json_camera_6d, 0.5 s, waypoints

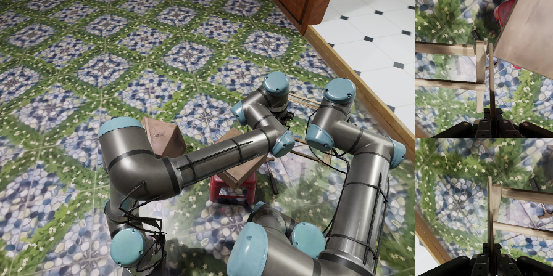R 487 -13 848, 42 37 83, -86 -12 49, 9. L 297 -76 942, 29 28 91, -90 -25 36, 8. Camera 1312, -2 -57 -82
{"right": {"position": [0.487, -0.013, 0.848], "rotation": [-0.285, 0.920, -0.269, -0.861, -0.122, 0.493], "gripper": 0.009}, "left": {"position": [0.297, -0.076, 0.942], "rotation": [-0.328, 0.926, -0.186, -0.900, -0.247, 0.359], "gripper": 0.008}}

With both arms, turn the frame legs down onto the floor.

{"right": {"position": [0.601, 0.043, 1.014], "rotation": [0.003, 0.655, -0.756, -0.955, 0.227, 0.193], "gripper": 0.000}, "left": {"position": [0.386, 0.054, 1.063], "rotation": [-0.057, 0.706, -0.706, -0.989, 0.058, 0.138], "gripper": 0.000}}
